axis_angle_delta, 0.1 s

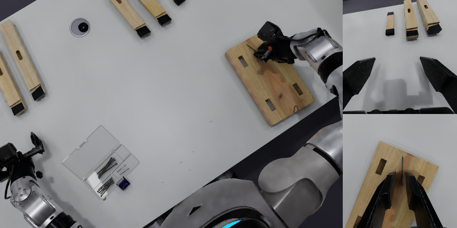R 251 -371 45, 46 15 -88, 26 -96 -2, 17. L 415 278 32, 84 -1 -53, -8 -99 -10, 85. Camera 142 -9 773, 14 -10 -98, -58 -81 0

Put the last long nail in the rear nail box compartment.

right position: 0.1 -0.2 -0.9; rotation: -0.82 -0.56 -0.13 1.0; gripper: 1.4
left position: 0.0 0.0 0.0; rotation: -0.63 -0.63 0.46 0.1
